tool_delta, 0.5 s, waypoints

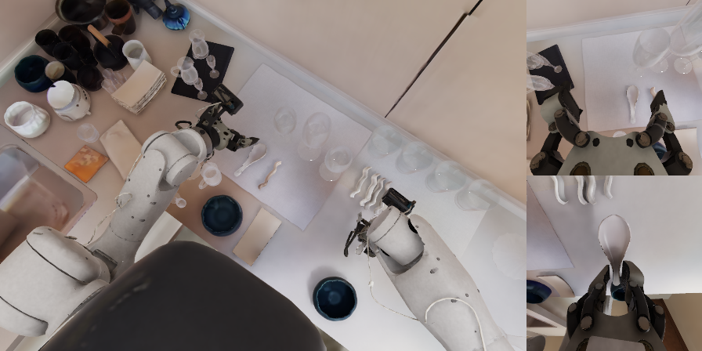R 266 868 63, 5 100 6, 77 0 -64, 20. L -62 804 361, 54 60 60, 73 3 -69, 121. Camera 955, 0 97 26, 100 0 0

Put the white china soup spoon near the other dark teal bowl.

R492494548501505500480
